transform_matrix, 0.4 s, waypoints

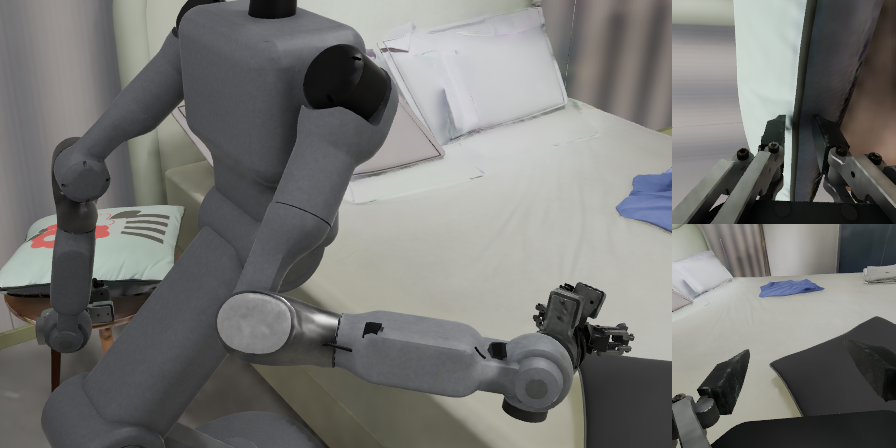R 300 -448 279, 88 39 -26, 40 -92 -2, 88. L -210 603 -15, 35 92 -20, -7 -18 -98, 22. Camera -640 -1130 999, 49 74 -46, 83 -56 0
right matrix: 0.248 0.400 0.883 0.300 0.085 -0.916 0.391 -0.448 0.965 -0.022 -0.261 0.279; gripper: 0.088
left matrix: 0.934 -0.069 0.350 -0.210 -0.357 -0.183 0.916 0.603 0.000 -0.981 -0.195 -0.015; gripper: 0.022

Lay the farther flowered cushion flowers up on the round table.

left matrix: 0.934 -0.069 0.349 -0.212 -0.356 -0.177 0.917 0.604 -0.001 -0.982 -0.190 -0.013; gripper: 0.040
